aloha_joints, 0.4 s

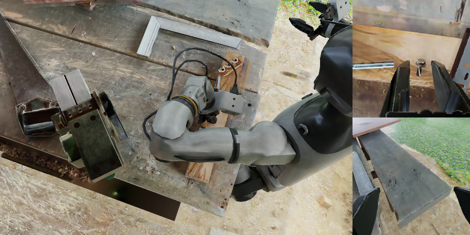R joints -6 -16 -33 -46 11 65 40, 302 -210 145, 92 26 -29, 26 -96 -2, 82. L joints -96 84 -113 -33 -21 6 -56, 163 132 40, -21 -26 -94, -80 60 1, 23. Camera -51 355 828, 31 -15 -94, -44 -90 0
[-1.679, 1.464, -1.965, -0.583, -0.375, 0.109, -0.983, 0.28, -0.106, -0.281, -0.575, -0.800, 0.192, 1.133, 0.701, 1.00]

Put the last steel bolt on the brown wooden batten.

[-1.721, 1.499, -1.942, -0.595, -0.400, 0.103, -1.038, 0.29, -0.106, -0.281, -0.575, -0.800, 0.192, 1.133, 0.701, 1.00]
